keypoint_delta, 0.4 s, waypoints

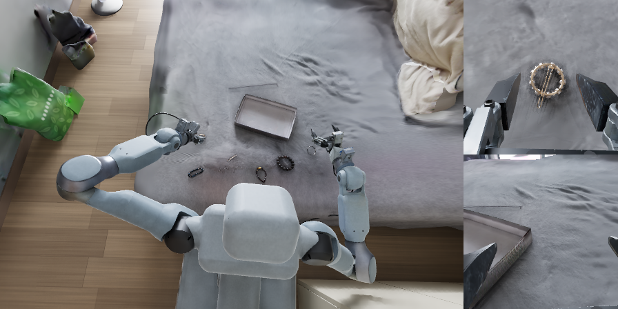R 439 995 517, -17 29 94, 98 -2 19, 101. L -154 1112 521, 33 83 45, 84 -4 -54, 54. Camera 1149, 1 94 35, 100 -1 0

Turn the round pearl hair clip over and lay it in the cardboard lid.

L499531491503484524508486514
